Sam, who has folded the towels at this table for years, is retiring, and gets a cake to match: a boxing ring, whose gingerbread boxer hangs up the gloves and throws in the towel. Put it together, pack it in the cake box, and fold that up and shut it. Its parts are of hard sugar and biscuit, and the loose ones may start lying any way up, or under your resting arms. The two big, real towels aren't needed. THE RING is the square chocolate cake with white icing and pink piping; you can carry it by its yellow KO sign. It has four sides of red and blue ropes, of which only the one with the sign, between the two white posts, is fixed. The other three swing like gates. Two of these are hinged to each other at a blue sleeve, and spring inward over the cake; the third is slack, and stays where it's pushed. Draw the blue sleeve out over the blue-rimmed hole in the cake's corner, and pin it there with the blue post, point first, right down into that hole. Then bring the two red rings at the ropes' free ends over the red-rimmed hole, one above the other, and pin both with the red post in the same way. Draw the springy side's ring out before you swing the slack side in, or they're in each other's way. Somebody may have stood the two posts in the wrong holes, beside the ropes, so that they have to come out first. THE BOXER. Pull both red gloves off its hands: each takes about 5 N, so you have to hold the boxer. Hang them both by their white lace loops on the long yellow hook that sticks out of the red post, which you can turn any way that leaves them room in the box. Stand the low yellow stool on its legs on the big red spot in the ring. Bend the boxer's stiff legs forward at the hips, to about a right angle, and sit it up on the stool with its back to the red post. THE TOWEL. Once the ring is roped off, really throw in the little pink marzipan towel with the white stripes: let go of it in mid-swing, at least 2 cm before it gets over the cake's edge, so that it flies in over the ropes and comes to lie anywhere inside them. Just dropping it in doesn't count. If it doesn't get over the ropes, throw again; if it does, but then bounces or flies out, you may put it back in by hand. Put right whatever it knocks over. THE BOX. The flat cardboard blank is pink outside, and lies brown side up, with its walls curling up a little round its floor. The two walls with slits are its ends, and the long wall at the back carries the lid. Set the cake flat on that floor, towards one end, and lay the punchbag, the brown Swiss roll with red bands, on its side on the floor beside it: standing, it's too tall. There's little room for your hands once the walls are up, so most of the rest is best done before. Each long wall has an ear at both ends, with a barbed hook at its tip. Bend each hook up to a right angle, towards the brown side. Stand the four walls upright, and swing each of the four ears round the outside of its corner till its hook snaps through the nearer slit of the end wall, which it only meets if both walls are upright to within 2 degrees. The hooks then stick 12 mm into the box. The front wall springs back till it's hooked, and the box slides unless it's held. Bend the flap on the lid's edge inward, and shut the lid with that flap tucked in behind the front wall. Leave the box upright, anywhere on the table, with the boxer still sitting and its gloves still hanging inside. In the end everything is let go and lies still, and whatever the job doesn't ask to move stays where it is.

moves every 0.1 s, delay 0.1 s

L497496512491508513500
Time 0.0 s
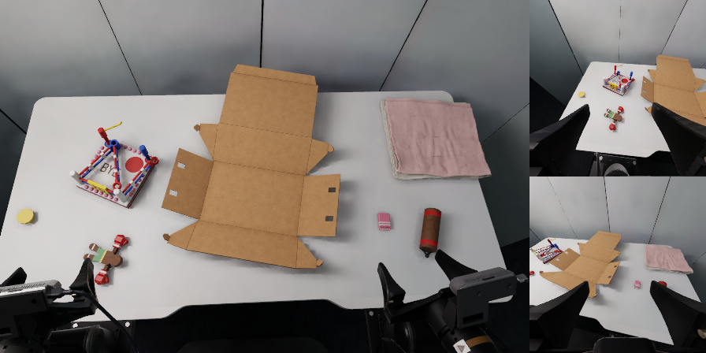C565 R567652281479548585597503522100 L422650276490549587599495514100

L495491523482517527500
L492490535476526536500
L490490543475530538500
L491496546476531535489
L492499535484523524489
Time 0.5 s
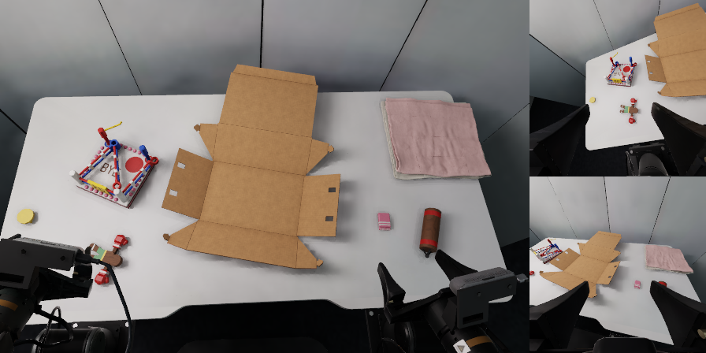C565 R567652281479548585597503522100 L419649288489571569591535478095

L492503538483526523495
L494509546481531523487
L492514554477537526487
L490525557476540526481
L489534557475542525486
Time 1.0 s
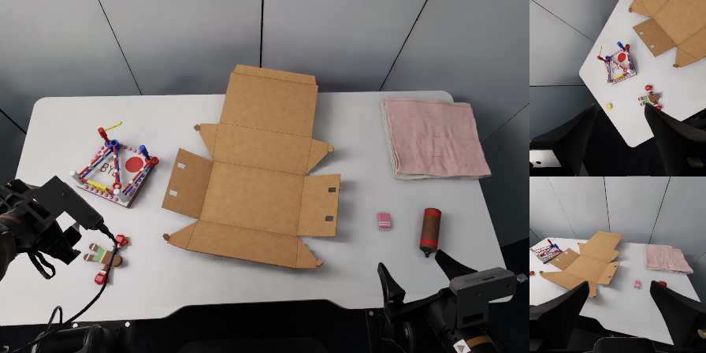C565 R567652281479548585597503522100 L415653306489587549557546432071

L490543553476543521482
L490549550476543518488
L491555545476542514484
L491558541477541512489
L492563534478540510485
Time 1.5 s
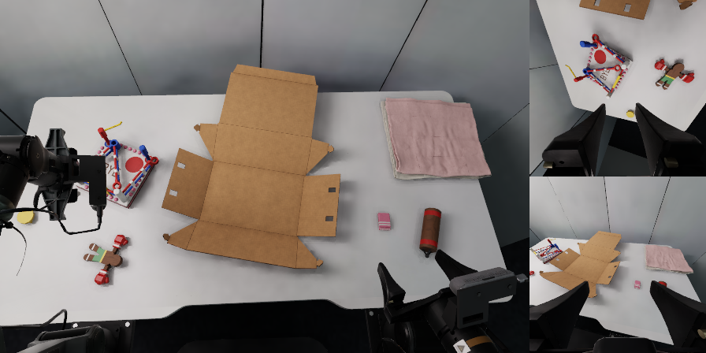C565 R567652281479548585597503522100 L410675326489597521497520402043

L492565530478540508490
L495544519485527505495
L498522510493515502500
L500506504498505501500
L501502503
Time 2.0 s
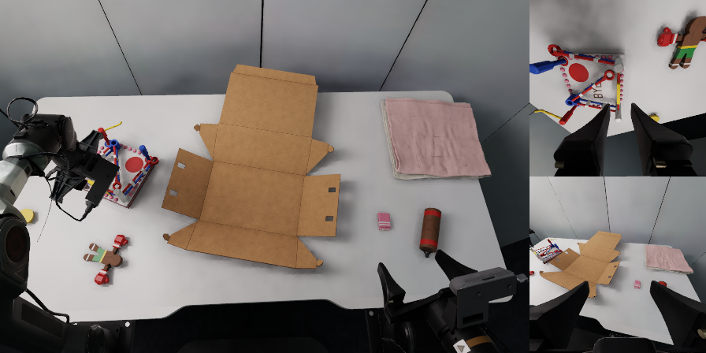C565 R567652281479548585597503522100 L408690333488599506465502406033

L501503502
L501503501
L501502500
hold
hold
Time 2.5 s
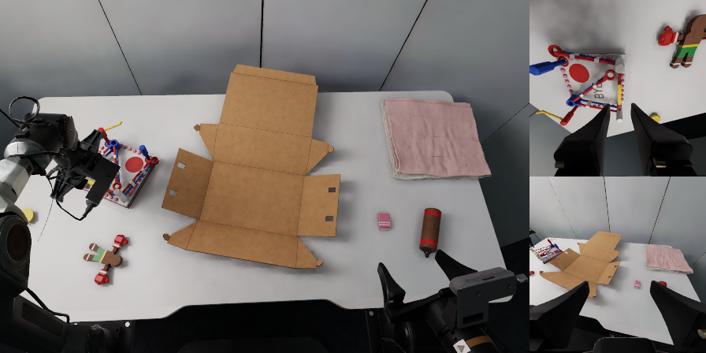C565 R567652281479548585597503522100 L408691333487599506464501407033

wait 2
L499512501
L498523501500501500500
L499521500
L498523497
L498521496499501500500
L498522495
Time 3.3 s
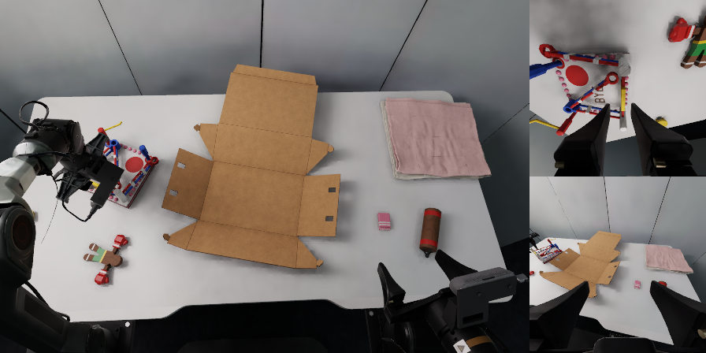C565 R567652281479548585597503522100 L408698335487599507462502408033

L498517495
L498515495
L498513495
L498513495
L498512495
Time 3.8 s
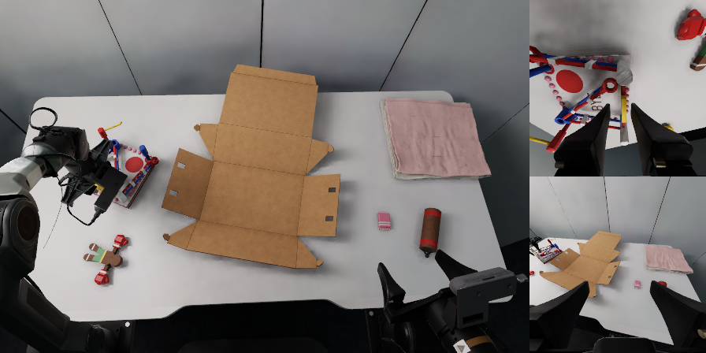C565 R567652281479548585597503522100 L408703335487599507460502408033

L498512494
L497512494
L497509494
L498507494
L498504494
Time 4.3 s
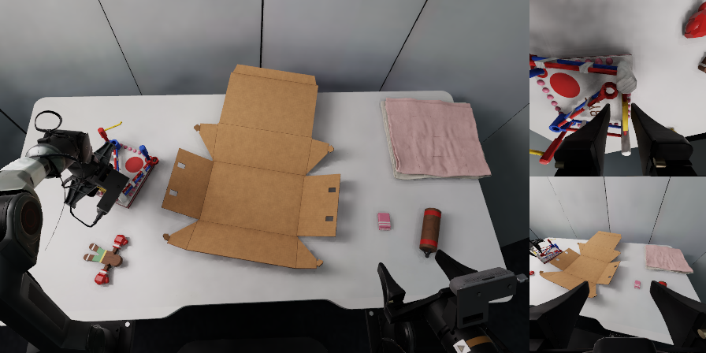C565 R567652281479548585597503522100 L408706336487599508459502409033

L497504493
L497503493
L498503493
L498503495
L499501497
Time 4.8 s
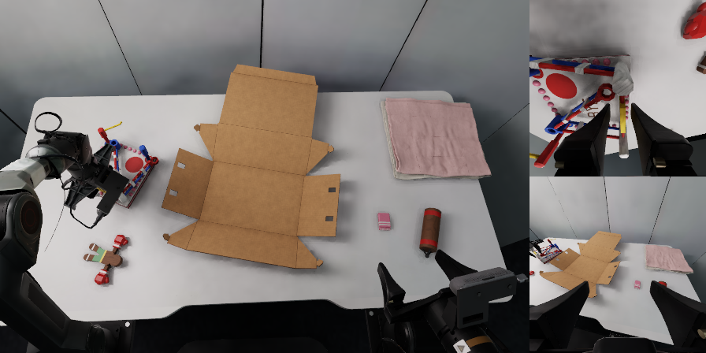C565 R567652281479548585597503522100 L407707334487599506461501408033

hold
hold
hold
hold
L500500500500500500467
L500500500500500500467
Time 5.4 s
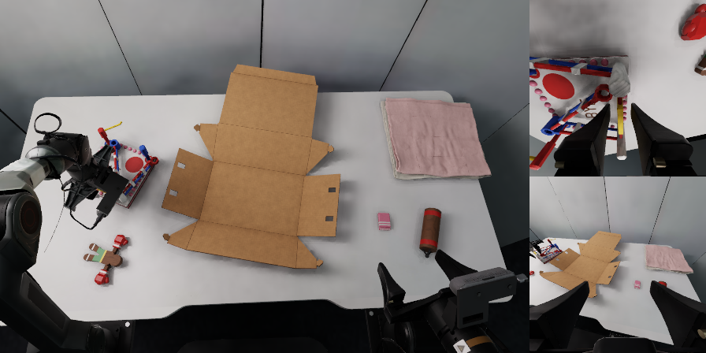C565 R567652281479548585597503522100 L407707334487599506461501408018

L500500500500500500482
L500500500500500500494
L500500500500500500494
L500500500500500500494
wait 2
L500485500
L501469500
L509459508503500499494
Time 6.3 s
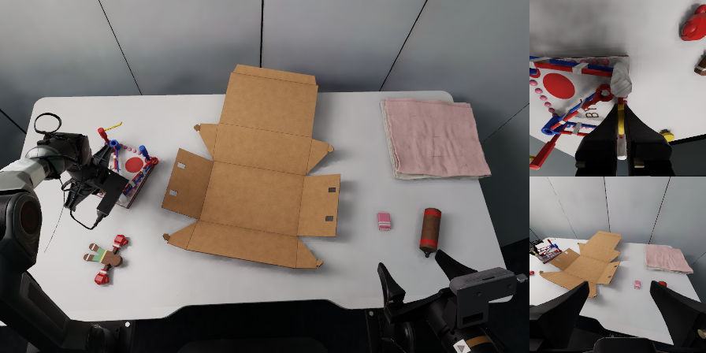C565 R567652281479548585597503522100 L407706332487599504461499408007

L517453519507499499494
L527456530512498498494
L536461534513497498494
L534467529512497498494
L536470526510496497494
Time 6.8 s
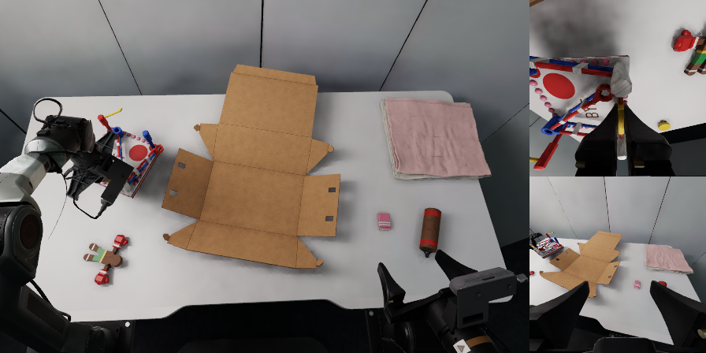C565 R567652281479548585597503522100 L415695338487599509463504407007

L539471524510496496494
L537472522509496496494
L541474520509496496494
L544475518508496496494
L541478516508497496494
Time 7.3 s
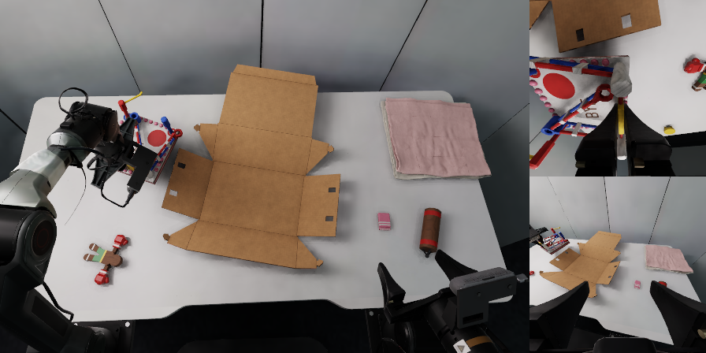C565 R567652281479548585597503522100 L429690343489598514467510406007

L543480513507497495494
L545482511506496495494
L542483509505496495494
L544484506504496495494
L546485504504496495494
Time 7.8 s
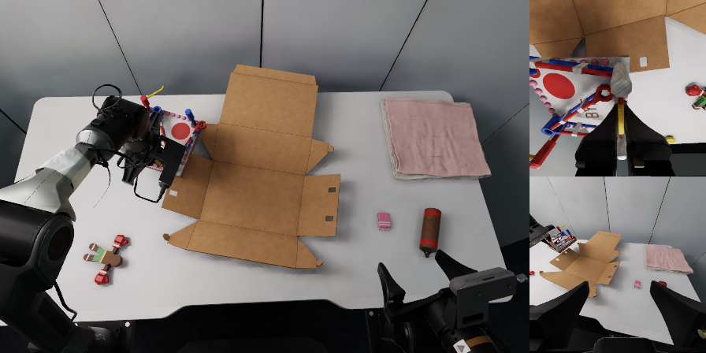C565 R567652281479548585597503522100 L444688344492598516471513405007

L543486503504497495494
L545488500503497495494
L546489497503496496494
L543489497503496496494
L543491493502496496494
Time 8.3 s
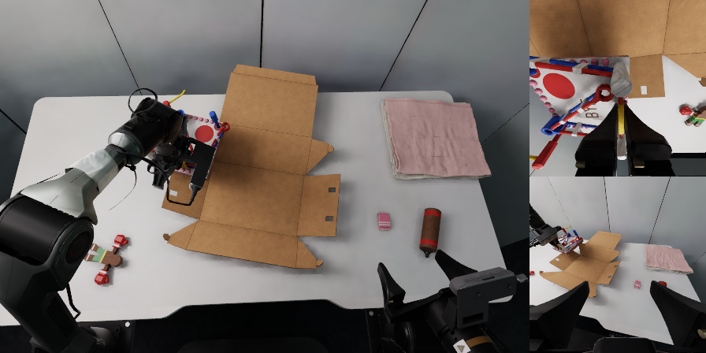C565 R567652281479548585597503522100 L459689341493599514475511404007

L543492491501496496494
L539492491501497497494
L540494487501497497494
L540496484500496498494
L537496485500496498494
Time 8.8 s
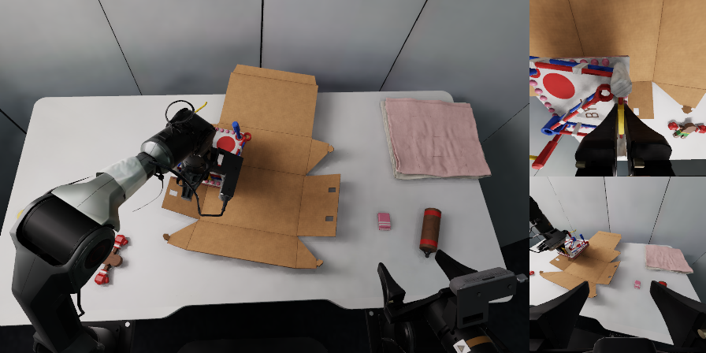C565 R567652281479548585597503522100 L472691335492599510478508403007

L536498483500496498494
L533499481499497499494
L531500481499497499494
L524496489
L520495491501498499494
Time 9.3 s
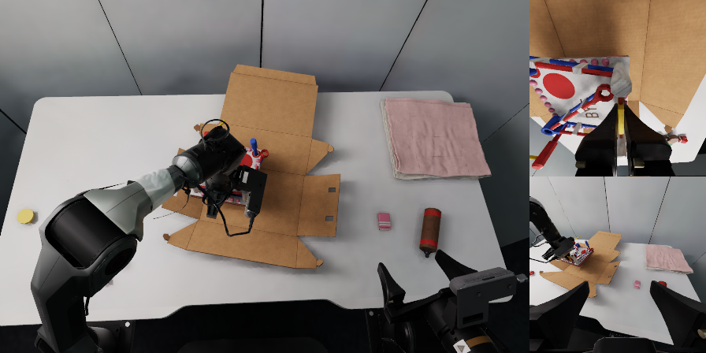C565 R567652281479548585597503522100 L482696326489599505481503402007

L518495492501498499494
L517495492501498499494
L516495493501498499494
L514494495
L513493496501499499494
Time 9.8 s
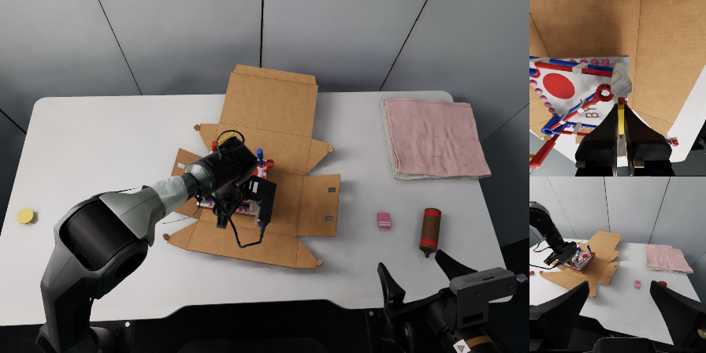C565 R567652281479548585597503522100 L486698322487599502484500401007

L513493496
L513494496501499499494
L513494496
L512492498
L510491500
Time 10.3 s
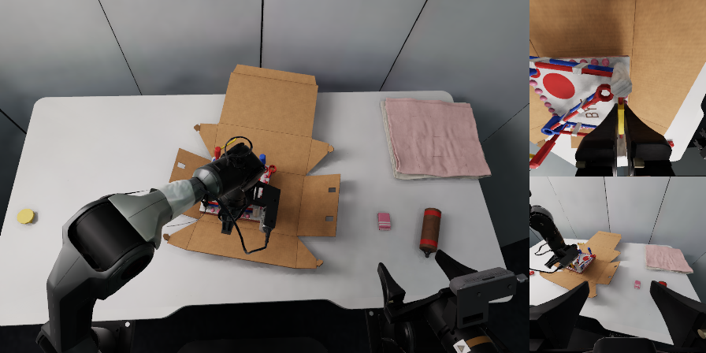C565 R567652281479548585597503522100 L487700319485599501484499401007

L509490501
L508490502
L508490502
L508490502
L508491502
L506492502
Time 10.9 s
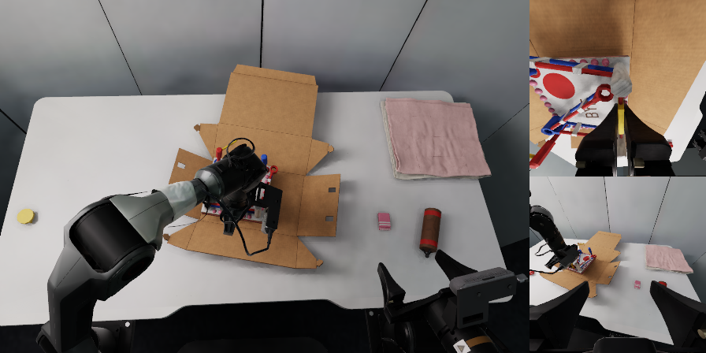C565 R567652281479548585597503522100 L489700319486599502484499401007

L503493501
L502495501
L501497501
hold
hold
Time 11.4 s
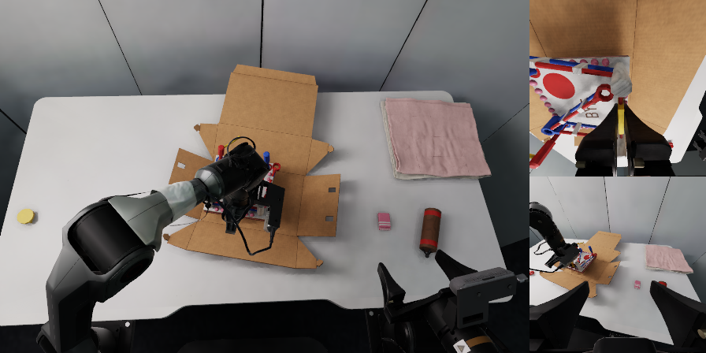C565 R567652281479548585597503522100 L490698320487599503484501401007

hold
L501506499
L501512499499500500494
L501512499
L500516499
L500519499
L500519498
L499518498
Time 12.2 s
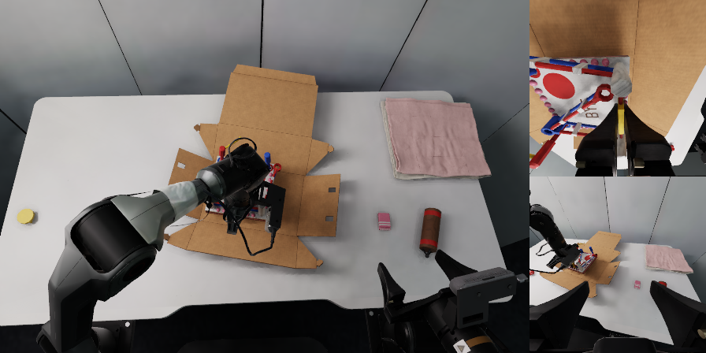C565 R567652281479548585597503522100 L490700320487599503485501401007

L499518498
L498517498
L498518498
L498519497
L498516497
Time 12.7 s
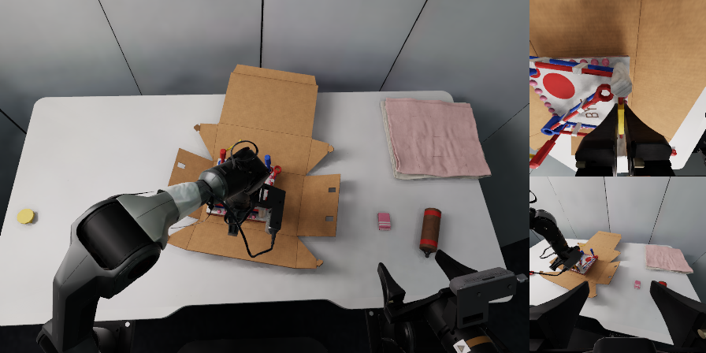C565 R567652281479548585597503522100 L491703320488599503485501401007

L497513498
L497511498
L497510498
L497510498
L497510498
L497508498
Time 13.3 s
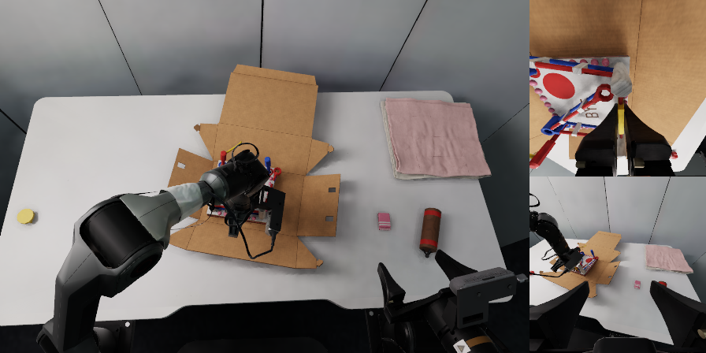C565 R567652281479548585597503522100 L490706319487599502485500401007

L498505499
L499502500
L499502500
L499502500
L499502500
L499502500
L499502500
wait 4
L500501499499501501520
L500501499499501501520
L499501500499500500514
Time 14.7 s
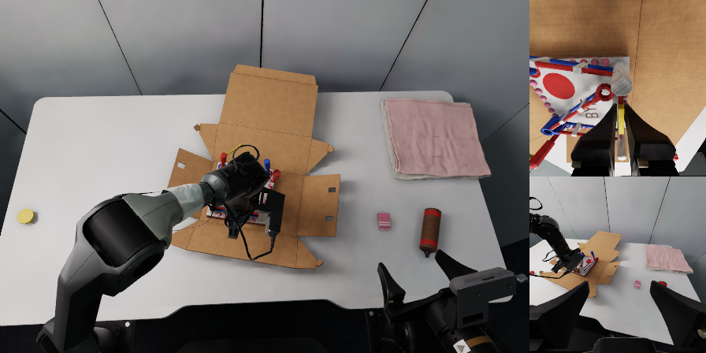C565 R567652281479548585597503522100 L490707319487599502485500401025

L500499500
hold
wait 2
L503483500
L505466499
L504461505500494494500
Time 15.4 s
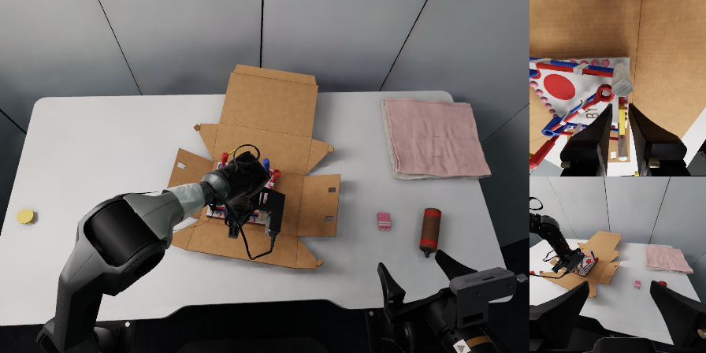C565 R567652281479548585597503522100 L491704320487599502484500401026

L503462511500487489500
L498473527502475479500
L493481540503465471500
L486483552506458467500
L481483557508456467500
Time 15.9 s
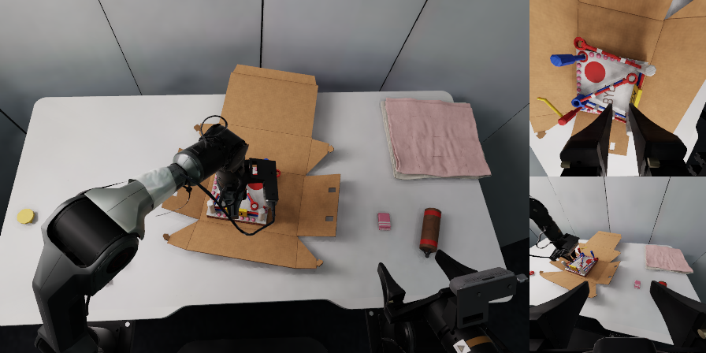C565 R567652281479548585597503522100 L489694331514599506518503402026

L473479558510456470511
L467476558511456472511
L477481538507470482505
L488488519504484490500
L499494504501494496500
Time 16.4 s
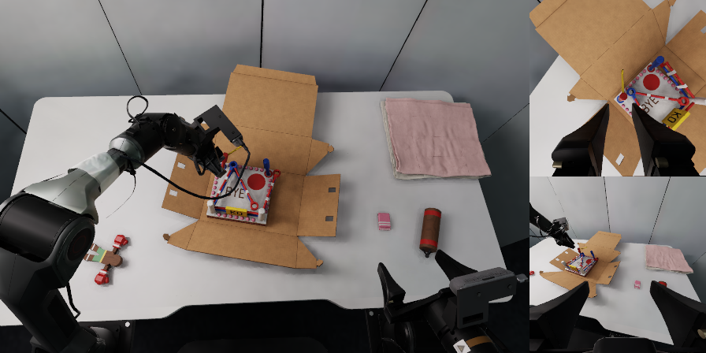C565 R567652281479548585597503522100 L478688351534589530563502423036

L501496498500498498500
L501496498
L501496498
L501497499
L500498500
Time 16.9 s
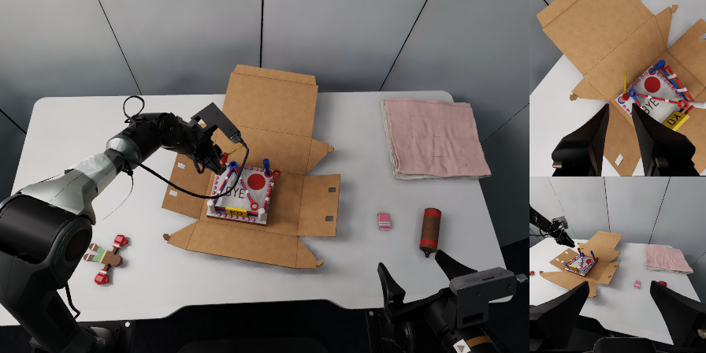C565 R567652281479548585597503522100 L478687350535588531564501424036

hold
hold
hold
L505508502498500503500
L509515503495501505500
L509514503496501505500
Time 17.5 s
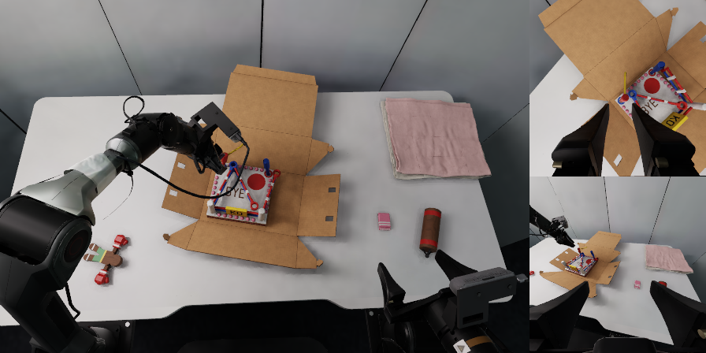C565 R567652281479548585597503522100 L479688351534589531566501425036

L508517501495502505506
L506517501496502505506
L506517501496503505500
L504514500497503504500
L503512500498502503500
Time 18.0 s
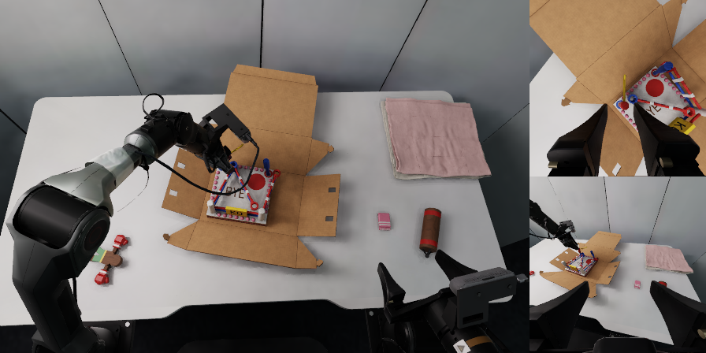C565 R567652281479548585597503522100 L482693352530592526565500424042

L503511501
L503511502
L504511503
L504512503
L503509504
